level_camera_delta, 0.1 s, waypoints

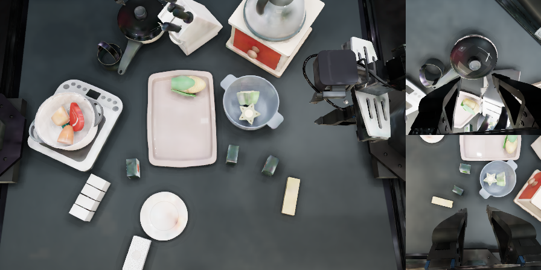R 188 575 194, -48 88 -3, -6 0 100, 29. L -154 662 486, 1 100 1, 78 -1 63, 49. Camera 787, -1 97 26, 100 1 0

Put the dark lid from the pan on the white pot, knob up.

R500500500500501500501 L501519491500501500501
